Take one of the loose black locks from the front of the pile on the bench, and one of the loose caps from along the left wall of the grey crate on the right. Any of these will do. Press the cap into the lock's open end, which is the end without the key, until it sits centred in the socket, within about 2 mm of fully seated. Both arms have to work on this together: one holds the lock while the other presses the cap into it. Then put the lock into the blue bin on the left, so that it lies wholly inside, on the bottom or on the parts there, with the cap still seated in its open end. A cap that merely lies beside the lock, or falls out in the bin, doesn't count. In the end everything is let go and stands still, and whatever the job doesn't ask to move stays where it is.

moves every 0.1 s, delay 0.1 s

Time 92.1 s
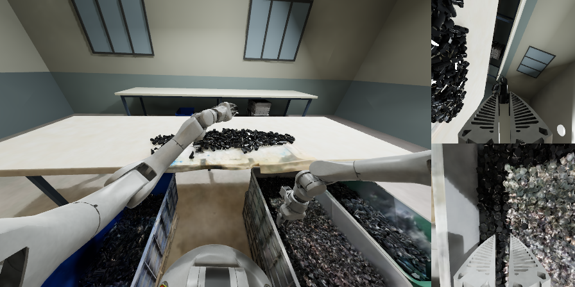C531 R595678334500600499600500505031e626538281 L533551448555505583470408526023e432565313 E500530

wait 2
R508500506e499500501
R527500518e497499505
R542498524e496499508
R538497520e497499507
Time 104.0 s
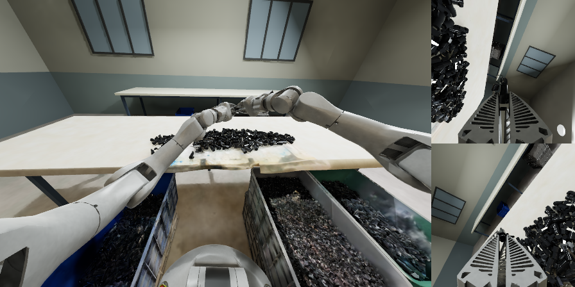C531 R536549442464535587557582491014e611548300 L533551448555505583470408526023e432565313 E500530

R498502502
R498501501
hold
hold
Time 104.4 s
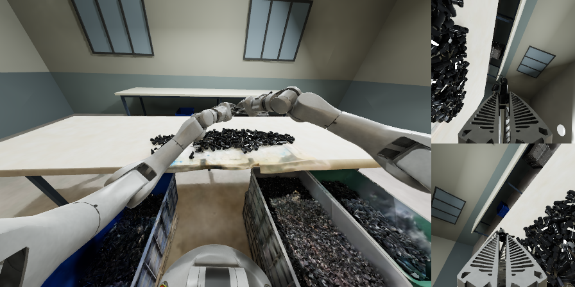C531 R535549442464535587557582491014e611548300 L533551448555505583470408526023e432565313 E500530

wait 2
R499500501
R499499502
R499499502
R499500502
R499500502
R499501502
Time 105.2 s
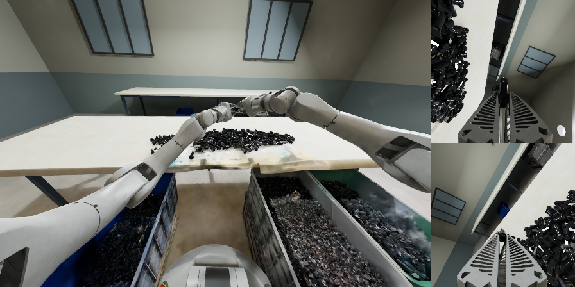C531 R535550443464535587557582490014e610548301 L533551448555506583470408526023e432565313 E500530

R499500502
R498500502
R498501502
R498501501
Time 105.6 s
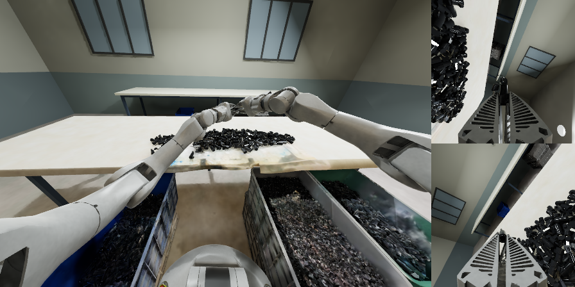C531 R535550444464535587557582490014e609548302 L533551448555506583470408526023e432565313 E500530

R498501501
R498501501 L502499499
R498501502 L502499499
R498501502 L502498498
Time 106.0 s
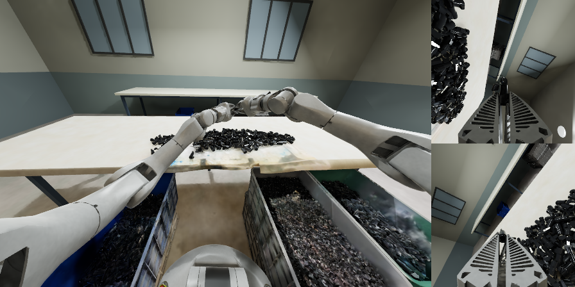C531 R534550445464535587557582490014e609548302 L532552449555506584470408526023e432565313 E500530

L503497498
L504497497
L505496497
L505496497
L505497497
L505496497
L505496497
L505496497
L505496497
R501499499500500499514 L505496497
R501499498500500499511 L505496497
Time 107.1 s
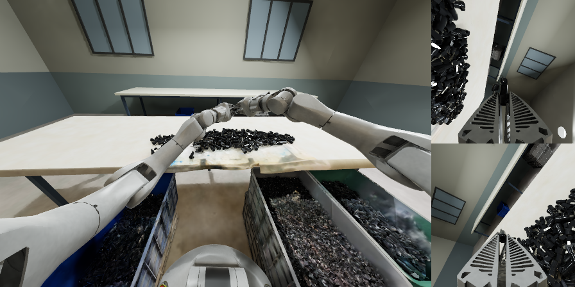C531 R534550445464535587557582490014e609548302 L532552449554506584470408526023e432565313 E500530

R506495493500500500510 L505496497
R509490488 L504498498
R507491491500500500477
R504495496500500500477 L499502500
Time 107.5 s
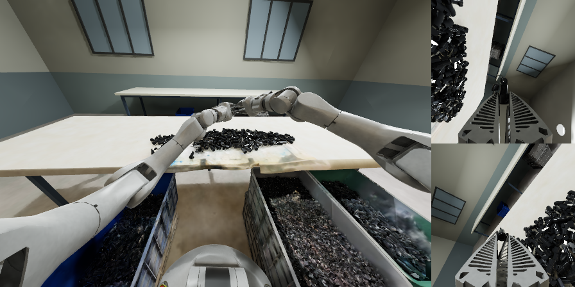C531 R536549442465535587558581490007e611548300 L533551448555505583470408526023e433565313 E500530

R500497499500500500494 L499502501
R499496499 L499502501
R499496499 L499502501
R499496499
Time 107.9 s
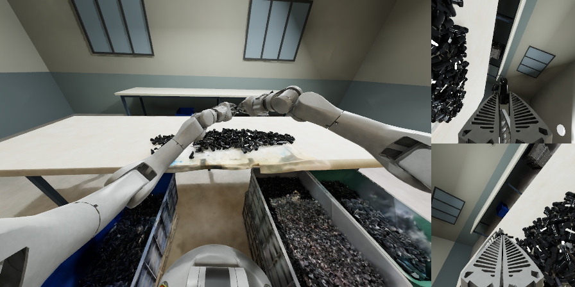C531 R536549442465536587558581490000e611547300 L533551448555505583470408526023e433565313 E500530

R497498504
R496502508
R496504510
R496504507
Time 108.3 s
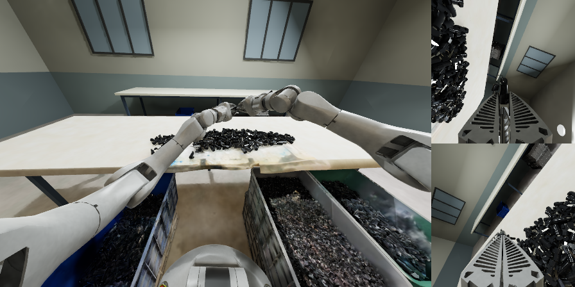C531 R536549444465535587557581490000e610547301 L533551448555505583470408526023e433565313 E500530

R503491490
R510480475
R510483481
R507494494
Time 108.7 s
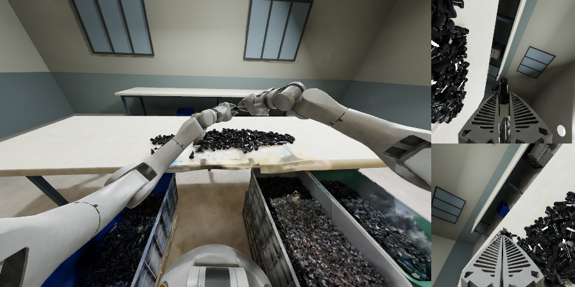C531 R536545439464535586558581491000e612546299 L533551448555506583470408526023e433565313 E500530

R502499500
hold
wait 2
L498499499e499502499
L494498497501501499490e496506496
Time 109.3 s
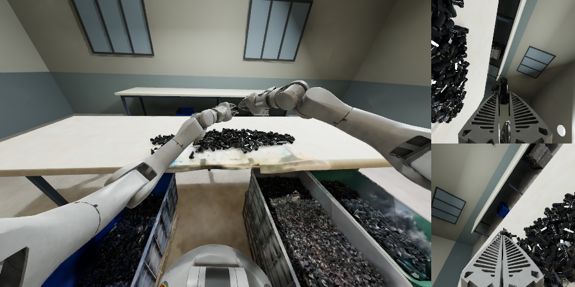C531 R537545438465535587558581490000e613546298 L533551448555505583470408526023e432565312 E500530

L485498495502501498490e491512491
L476500492503501498490e487518485
L467502489503501498490e483524479
L458504485504501499490e480528473
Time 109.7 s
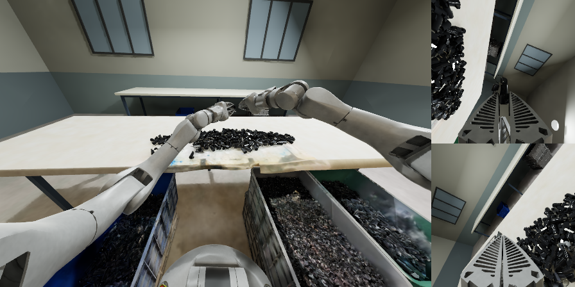C531 R537545438465535587558581490000e613546298 L527548445557500582467408523023e429570308 E500530

L450507481506500500490e477530466
L442510475507499502490e474531460
L436514469507499505490e473530453
L432518463508498509490e472528447
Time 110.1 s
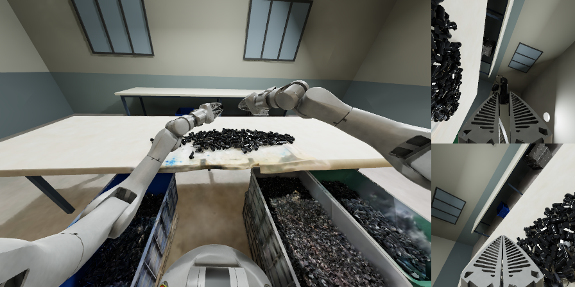C531 R537545438465535587558581490000e613546298 L502547436557491582468406512023e418582292 E500530

L432523456508498513490e471524442
L434528448507498518490e471519437
L438533442507498522490e472513433
L446538437506498526490e473506431
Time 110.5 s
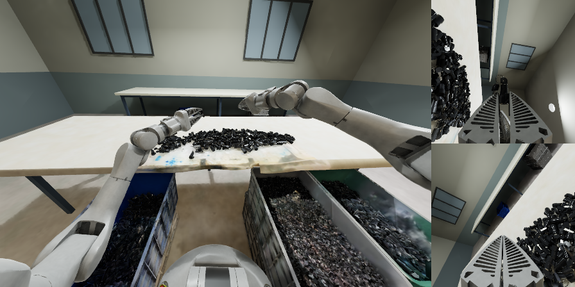C531 R537545438465535587558581490000e613546298 L477551420556491583485401500023e408589273 E500530

L454544434503499529490e474499431
L460548433501501532490e476492434
L465551433500502535490e478485437
L470554433498503536490e481480440
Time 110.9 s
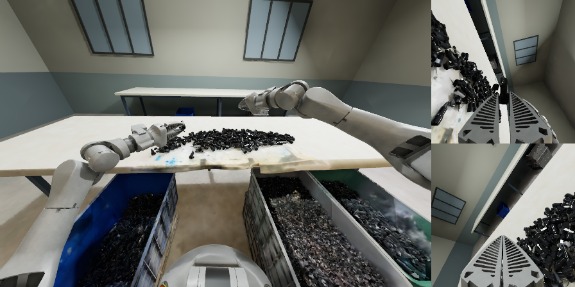C531 R537545438465535587558581490000e613546298 L457565395555508583525403492023e398588247 E500530

L473555434496504536490e483475445
L473554437494504536490e485472451
L474551441493504534490e487471457
L474545446493505532490e489471464
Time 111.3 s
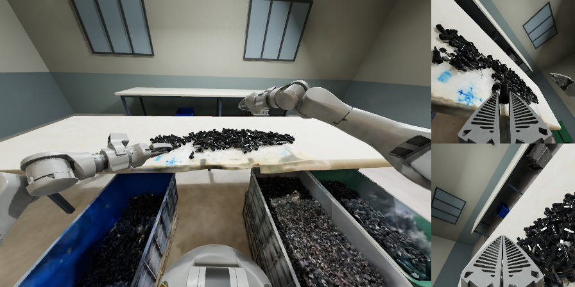C531 R537545438465535587558581490000e613546298 L445583370548536580568427493023e391579227 E500530

L474540451493505528490e491472471
L476533458493505525490e493475477
L479526466494504520490e494479483
L483518476496503515490e496484488
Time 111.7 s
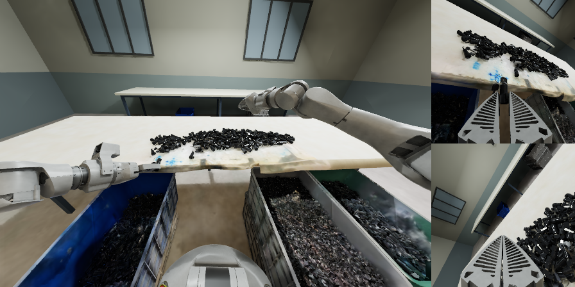C531 R537545438465535587558581490000e613546298 L434597351534559573591458492023e388569215 E500530

L489511486497501509490e498491492
L495505494499500504490e499496497
L498501498
L497500500
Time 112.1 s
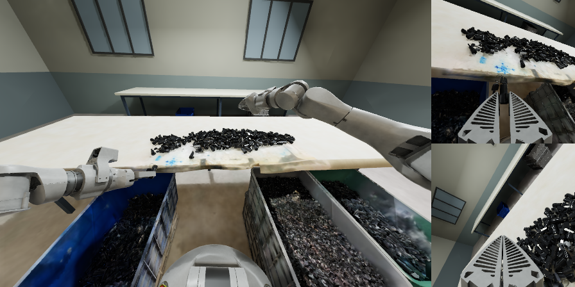C531 R537545438465535587558581490000e613546298 L432600347530563571593465491023e387566213 E500530

L496500501
L496500501
L496500501
L498500500
